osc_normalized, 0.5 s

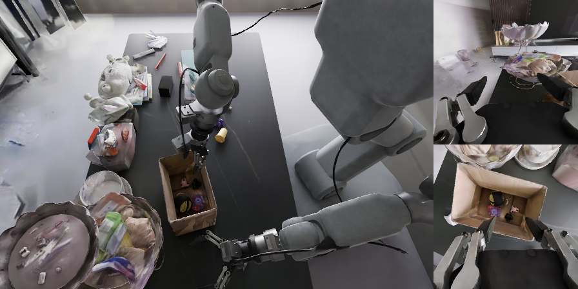R 443 -79 190, 29 5 -96, 18 -98 1, 68. L 535 208 180, 95 -15 -26, -14 -99 3, 100. Camera 502 323 894, -20 -52 -83, -94 35 0

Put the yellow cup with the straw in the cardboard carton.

[-0.225, -0.234, -0.048, -0.012, 0.040, 0.133, -0.36, 0.000, 0.000, 0.000, 0.000, 0.000, 0.000, -1.00]
